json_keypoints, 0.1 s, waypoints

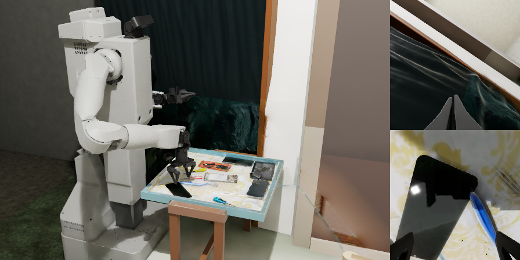R 405 -165 49, 1 -2 -100, 38 93 -1, 86. L 303 261 344, 97 0 26, 22 -52 -83, 3. Camera 1020 -1649 877, -33 88 -34, 94 35 0
{"right": {"points": [402.9, -162.4, 169.4, 384.6, -214.2, 50.2, 424.6, -115.6, 48.6]}, "left": {"points": [186.8, 261.6, 312.6, 305.2, 255.5, 334.2, 300.2, 267.2, 353.0]}}

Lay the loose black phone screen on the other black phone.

{"right": {"points": [398.7, -195.8, 167.2, 368.0, -242.3, 48.0, 430.1, -154.1, 46.4]}, "left": {"points": [187.1, 260.9, 312.7, 305.6, 255.3, 334.1, 300.6, 267.0, 352.9]}}
